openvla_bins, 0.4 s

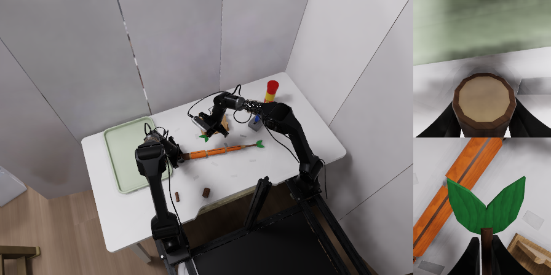R 12 -13 1411, -26 63 73, -74 -62 27, 8. L -122 96 1443, 47 41 79, -20 -82 54, 34. Camera 1292, -1 -53 -85

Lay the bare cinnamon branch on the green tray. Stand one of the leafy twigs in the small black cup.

135 91 143 113 134 172 0 128 128 128 128 128 128 58
